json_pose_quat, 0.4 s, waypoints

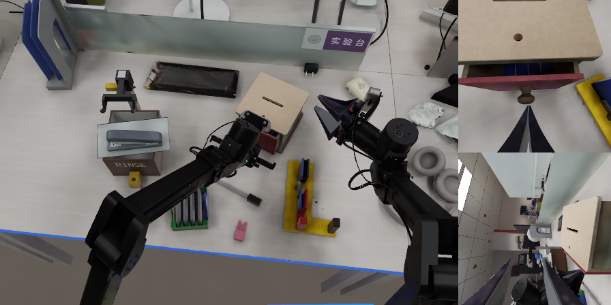R 480 -208 223, 71 71 -1, -1 0 -100, 43. L 455 -56 64, 56 -34 -76, -51 -86 1, 0. Camera 1 0 953, 44 0 -90, -1 -100 -1
{"right": {"position": [0.480, -0.208, 0.223], "rotation": [0.651, -0.655, 0.275, -0.268], "gripper": 0.043}, "left": {"position": [0.455, -0.056, 0.064], "rotation": [0.095, 0.904, -0.248, 0.335], "gripper": 0.000}}

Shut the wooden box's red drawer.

{"right": {"position": [0.480, -0.207, 0.223], "rotation": [0.651, -0.656, 0.275, -0.267], "gripper": 0.044}, "left": {"position": [0.483, -0.071, 0.064], "rotation": [0.094, 0.904, -0.250, 0.334]}}
